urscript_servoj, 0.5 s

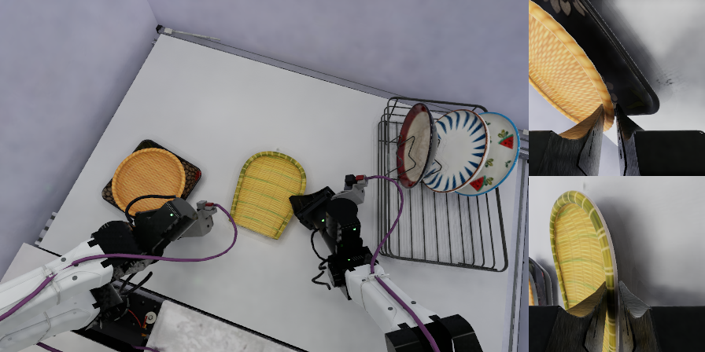R joints 33 111 46 33 -6 59, 369 -12 34, 66 54 -52, -6 -65 -75, 10. L joints -31 67 31 -36 -30 35, 214 300 55, 49 29 -82, -71 -42 -57, 11. Camera 155 -5 774, 31 11 -94, 33 -94 0
servoj([0.5734, 1.9337, 0.8055, 0.5820, -0.1023, 1.0307]) # right
rq_move(226) # right
servoj([-0.5391, 1.1614, 0.5355, -0.6203, -0.5226, 0.6052]) # left
rq_move(224) # left

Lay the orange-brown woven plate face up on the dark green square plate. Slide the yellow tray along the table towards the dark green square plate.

servoj([0.5693, 1.9290, 0.8063, 0.6042, -0.1115, 1.0395]) # right
rq_move(255) # right
servoj([-0.5391, 1.1614, 0.5355, -0.6203, -0.5215, 0.6052]) # left
rq_move(255) # left
